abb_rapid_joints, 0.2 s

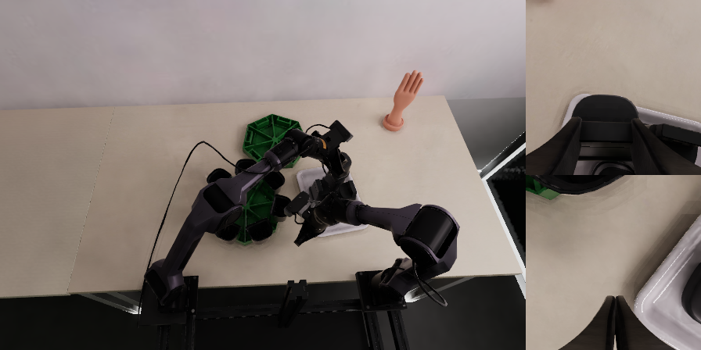R joints 49 94 -39 5 34 -2, 175 -101 61, 10 12 -99, 71 -70 -1, 0. L joints -52 133 -127 -16 47 23, 363 -196 190, 26 -65 -72, -92 -39 2, 39. Camera -178 41 1010, 50 0 -86, -1 -100 -1
T_ROB_R: MoveAbsJ [49.1,94.4,-39.3,4.7,33.6,-1.7], vmax, fine, tool0;
T_ROB_R: g_MoveTo 0.0;
T_ROB_L: MoveAbsJ [-52.5,133.2,-126.7,-16.1,47.1,23.2], vmax, fine, tool0;
T_ROB_L: g_MoveTo 39.2;

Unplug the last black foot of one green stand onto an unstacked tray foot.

T_ROB_R: MoveAbsJ [49.6,93.3,-39.0,4.7,36.2,-4.1], vmax, fine, tool0;
T_ROB_L: MoveAbsJ [-52.9,133.4,-126.3,-15.2,45.1,22.8], vmax, fine, tool0;
T_ROB_L: g_MoveTo 27.2;
